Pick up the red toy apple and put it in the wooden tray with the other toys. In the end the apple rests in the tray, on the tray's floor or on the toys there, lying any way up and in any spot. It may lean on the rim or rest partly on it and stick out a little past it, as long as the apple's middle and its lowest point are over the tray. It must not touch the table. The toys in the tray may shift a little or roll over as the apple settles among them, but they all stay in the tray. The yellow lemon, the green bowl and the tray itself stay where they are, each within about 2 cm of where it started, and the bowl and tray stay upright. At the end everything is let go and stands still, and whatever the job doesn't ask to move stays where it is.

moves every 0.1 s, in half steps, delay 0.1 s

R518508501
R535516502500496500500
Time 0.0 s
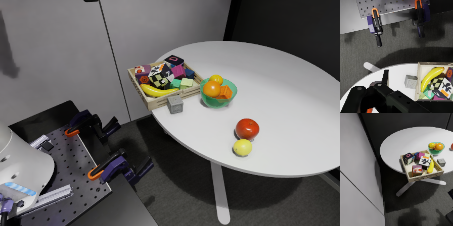C546 R464520334492600504453493588089e367456269

R570530503501494498500
R601542504499490498500
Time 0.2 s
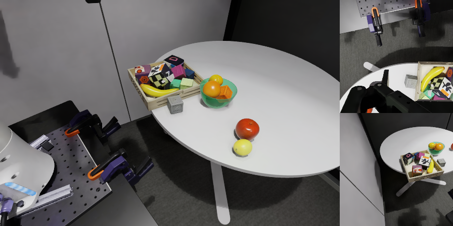C546 R466521335492600505453492588089e369455270

R636560504497488497500
R660570507496484499500
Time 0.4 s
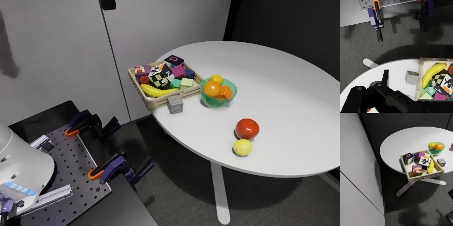C546 R474525335494600505451493587089e374451272

R677574507496484499500
R687578508494482498500
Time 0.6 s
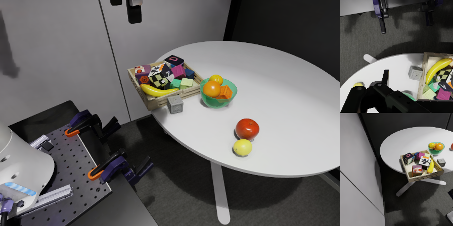C546 R485531336494600505448493585089e383447277

R691580509494482498500
R691582509494482498500
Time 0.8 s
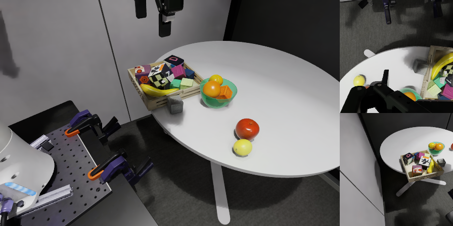C546 R497537336495600505444493583089e394444283

R691584509492482498500
R688588510494482498500
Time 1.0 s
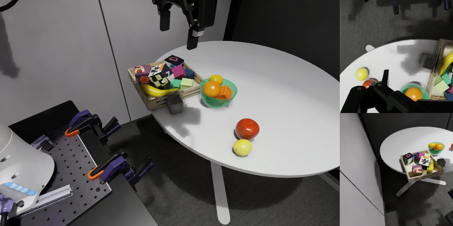C546 R509543336496600503441495581089e405442290

R685592516497480497500
R684594519499482498500
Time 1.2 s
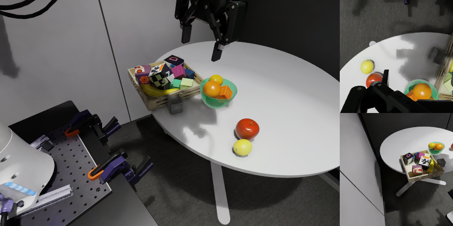C546 R521550337496600502438496578089e417443297

R682600519499482498500
R680604516499482498500
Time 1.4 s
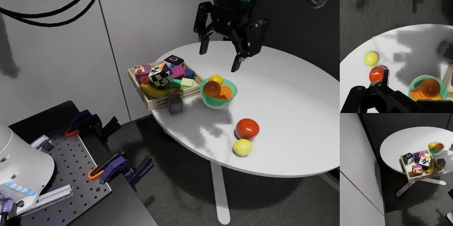C546 R533557338497600501435497576089e428446304

R677614513499482496500
R673620512499482496500
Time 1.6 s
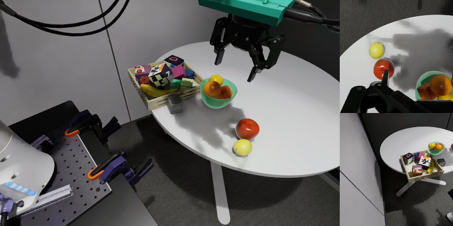C546 R544565339497600500431498573089e439451310

R652620513499484496500
R635618516501484496500
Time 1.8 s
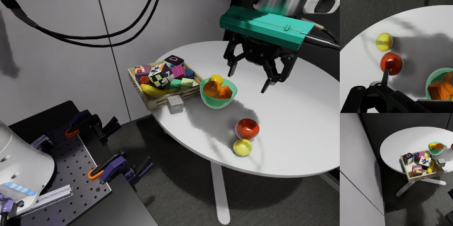C546 R554574338498600499429499570089e449457314

R608608516501488496500
R587596517503492497500
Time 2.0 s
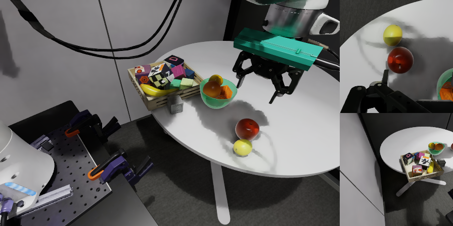C546 R561583339498600498427500568089e457464317

R565574514503494497500
R549558512505496497500
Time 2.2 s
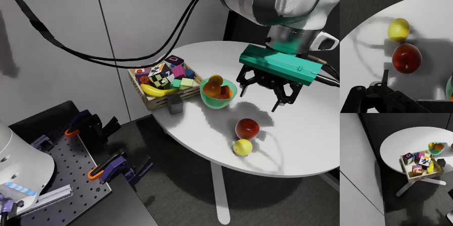C546 R565591339498600498426500567089e462469319

R537536510505498497500
R528522510505498497500
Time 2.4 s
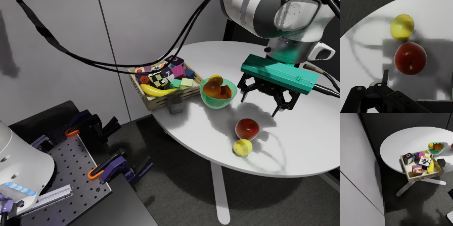C546 R566595340498600498426500567089e464472320

R524508509505498497500
R520500510505498497500
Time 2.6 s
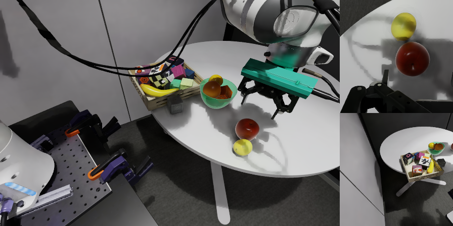C546 R567596340498600497426500567089e465473320

R518496509505498497500
R517496507505498497500
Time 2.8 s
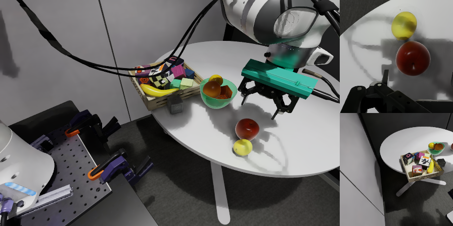C546 R567596340498600497426501567089e465474320

R517498507505498497500
R515498506505498497500
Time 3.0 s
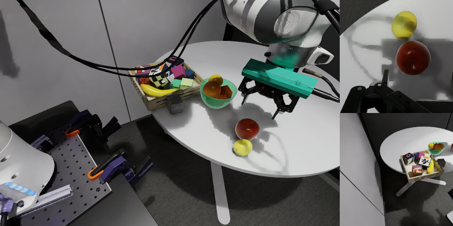C546 R567596340499600498426501567089e465474320

R515498506505498497500
R515498506505498497500
R515498506505498497500
R515498506505498497500
R513498504
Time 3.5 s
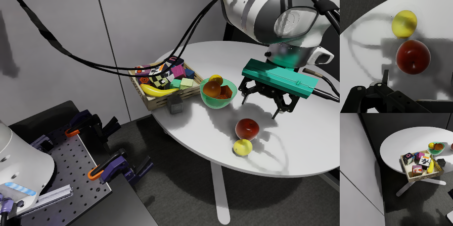C546 R568596340499600498425500567089e465474320

R512500503
R508500502
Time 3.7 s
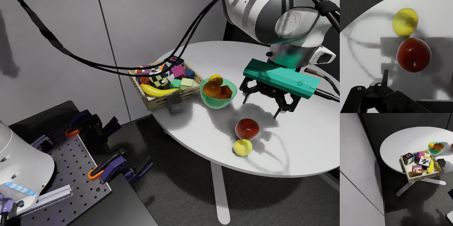C546 R569596340500600499425500566089e466474320

R503502503
hold
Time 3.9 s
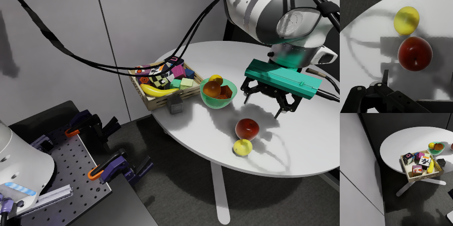C546 R570596340500600500425500566089e466474320

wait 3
R495516503
R493530502
R491560504
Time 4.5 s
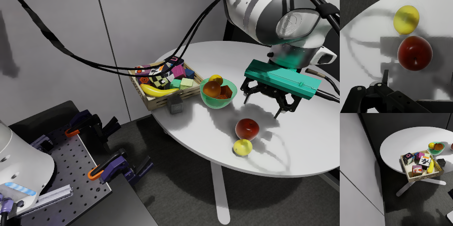C546 R570597341500600500425500566089e466475320

R489582501
R490598499
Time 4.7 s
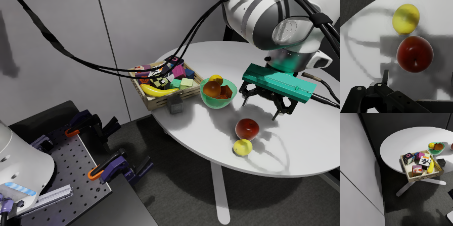C546 R569602342500600500425500566089e468477321

R490602497
R495586496
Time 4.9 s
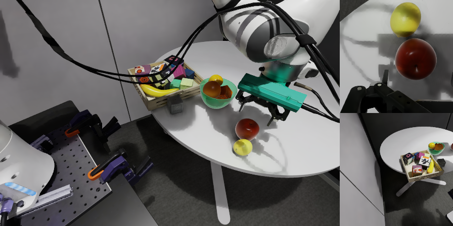C546 R569608342500600500425500566089e469480321

R499568498
R502544499
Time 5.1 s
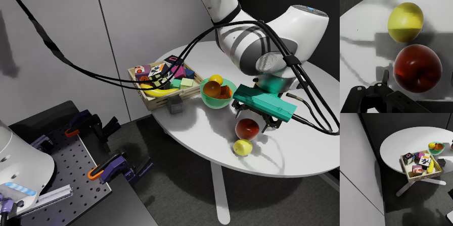C546 R568615341499600500425500566089e471483322

R504526501
R506512502
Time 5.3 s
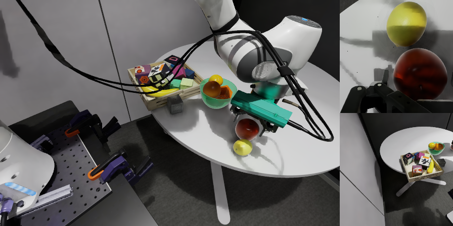C546 R568620341500600499425500566089e473486322

R503502503
hold
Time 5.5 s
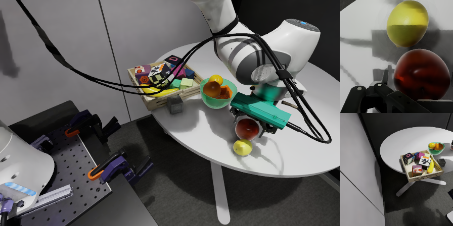C546 R568620341500600499425500566089e473486322

hold
hold
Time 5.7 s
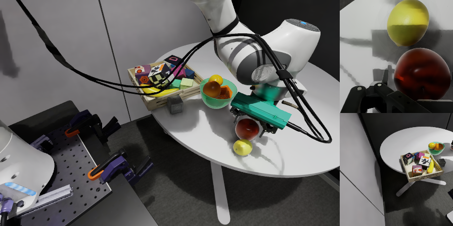C546 R568620341500600500425500566089e473486322

hold
hold
R500498500500500500460
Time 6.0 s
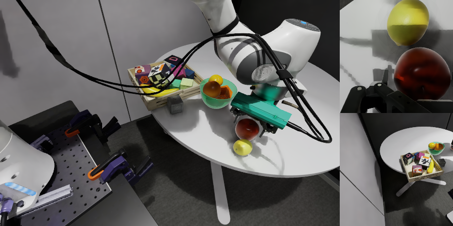C546 R568620341500600500425500566089e473486322

R500498500500500500460
R500498500500500500460
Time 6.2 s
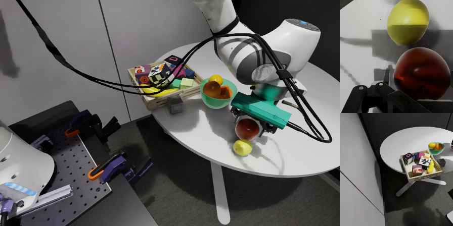C546 R568620341500600500425500566082e473486322

R498498499500500500460
R496492499500500500460
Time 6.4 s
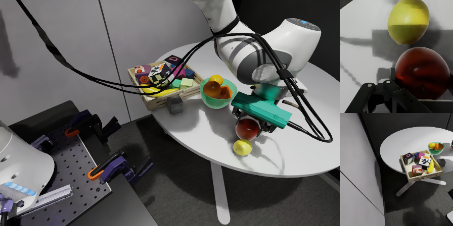C546 R569620341500600500425500566072e473486322

R496486499500500500460
R496462499500500500460
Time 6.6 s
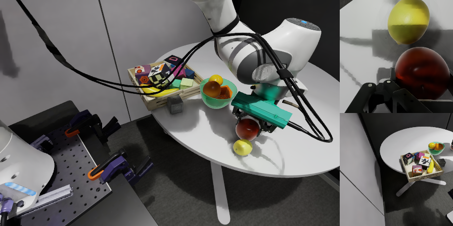C546 R569620341500600500425500566072e473486322

R496438499
R492400500
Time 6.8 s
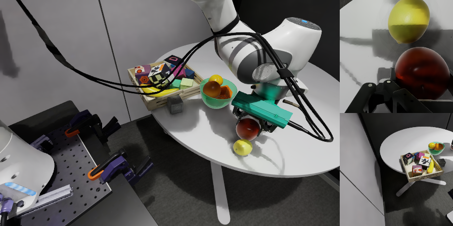C546 R569618342501600500425501566072e473485322

R486368498
R461340514498496506490
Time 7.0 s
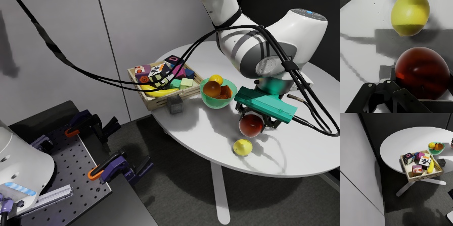C546 R571611343502600502425501566072e471482321

R438324526496490507490
R404338553494486507490
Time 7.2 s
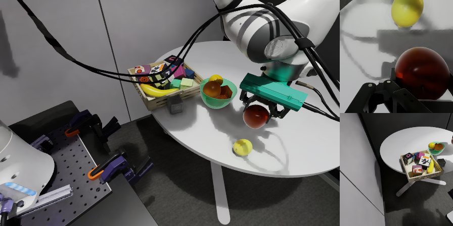C546 R571599346502600503424500565072e467477321

R378358577492484506490
R355398598492484506490
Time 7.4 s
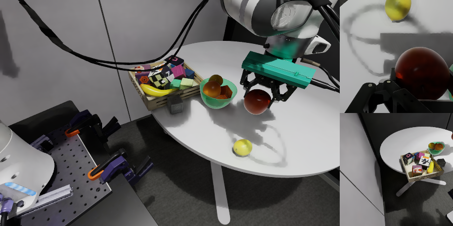C546 R566588353502600504421499561072e462470321

R344428609491486504490
R341458611491486504490
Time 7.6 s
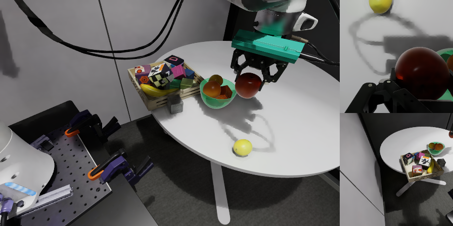C546 R557581364501600504418499557072e455465322

R344476609491488504490
R349486606491488502490
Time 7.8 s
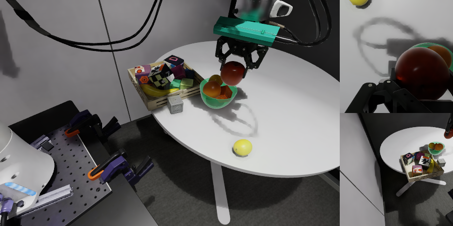C546 R546579375500600503415498553072e450462324

R357490607492488500490
R363492608492488498490
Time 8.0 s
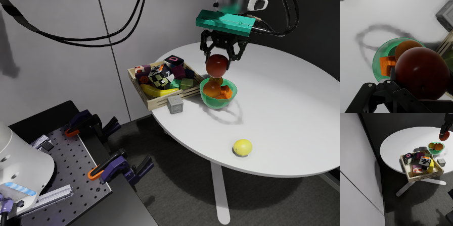C546 R536579385498600503413497550072e446460326

R367492609495488496490
R370492611495488496490
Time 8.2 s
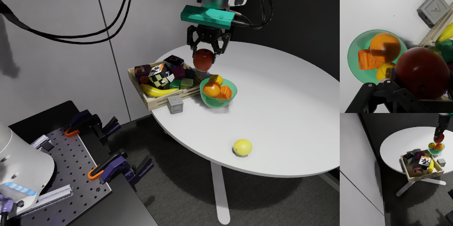C546 R528579394498600502412497547072e444459328

R375492610495488494490
R377492610495488494490
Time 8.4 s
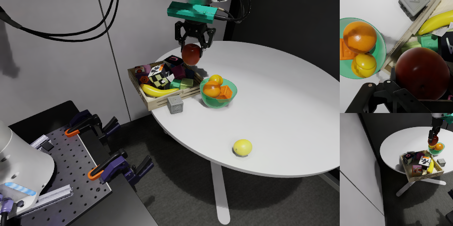C546 R516579407497600502409496542072e441459331

R381494611493488494490
R393498605493490494490
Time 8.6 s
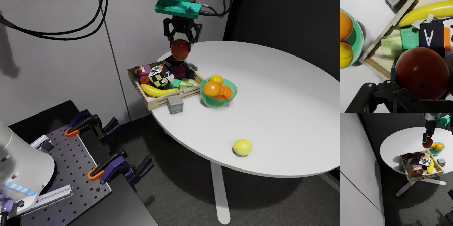C546 R505579417497600503408496538072e438459334

R407504600493492494490
R428516583493496496490
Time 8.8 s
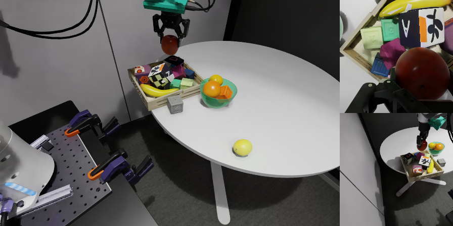C546 R496578426498600503406497534072e436460336

R447528570493500496490
R468536547493502496490
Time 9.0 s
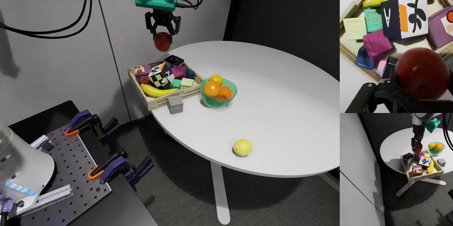C546 R490580433498600503406497533072e435461339

R480540532493504496490
R496534515493504496490
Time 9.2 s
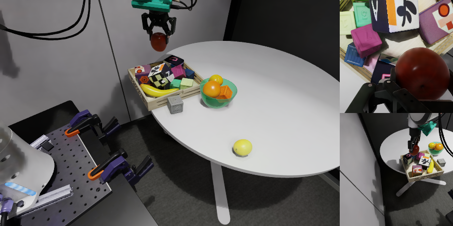C546 R487582436497600502406496533072e435463341

R504526507493504494490
R508514502496504493490
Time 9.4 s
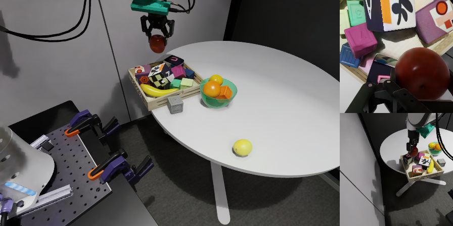C546 R486585437497600502406496533072e435464343

R508508500496504493490
R507502498496502493490
